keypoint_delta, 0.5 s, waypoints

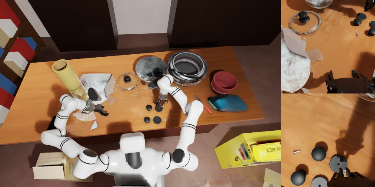R 125 1048 520, -1 100 1, 85 0 53, 14. L -274 1000 461, 35 90 25, 60 0 -80, 61. Camera 1102, -2 86 51, 100 2 0

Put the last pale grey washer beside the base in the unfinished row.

R549535504512501507490501492 L500500500503500497497500504
